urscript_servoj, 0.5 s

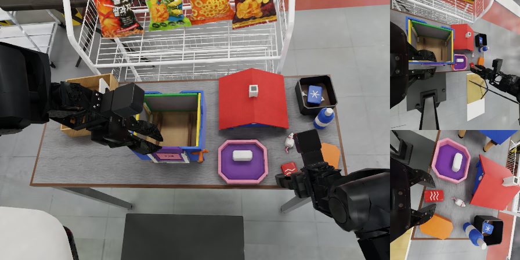R joints 23 -49 -13 -121 -59 72 -10, 318 -377 13, 36 8 -93, 22 -98 0, 57. L joints -86 37 -83 -121 69 65 -19, 354 -29 223, -2 -47 -88, -100 5 0, 18. Camera 135 -192 839, 37 11 -92, 0 -99 -12
servoj([0.3949, -0.8486, -0.2336, -2.1201, -1.0226, 1.2520, -0.1830]) # right
rq_move(99) # right
servoj([-1.5064, 0.6469, -1.4534, -2.1065, 1.2003, 1.1304, -0.3398]) # left
rq_move(206) # left

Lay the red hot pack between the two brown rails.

servoj([0.3894, -0.8813, -0.2143, -2.1022, -1.0630, 1.2308, -0.2008]) # right
rq_move(255) # right
servoj([-1.5163, 0.6511, -1.4451, -2.1114, 1.2107, 1.1383, -0.3446]) # left
rq_move(202) # left
